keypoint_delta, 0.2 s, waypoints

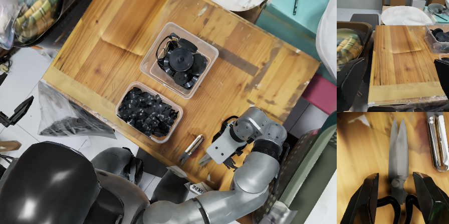R 61 884 -38, -37 85 -39, -65 6 76, 37. L -419 709 106, 62 25 75, 77 -4 -63, 82. Camera 905, -9 99 7, 100 9 0

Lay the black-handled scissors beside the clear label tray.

R500508500503500496497501503
